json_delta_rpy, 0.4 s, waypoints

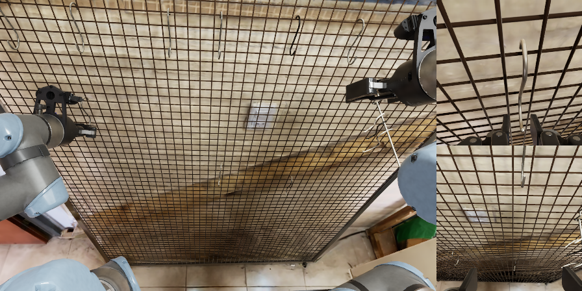R 376 -357 1542, 53 2 -85, 1 -100 -2, 87. L 488 299 1294, 64 -11 -76, -17 -99 0, 25. Camera -7 -9 1943, 56 -8 -83, -5 -100 6

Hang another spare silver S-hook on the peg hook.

{"left": {"position": {"x": 4.9, "y": -1.0, "z": -2.6}, "rotation": {"roll": 0.0, "pitch": 0.0, "yaw": 0.3}, "grip": 0.00}}
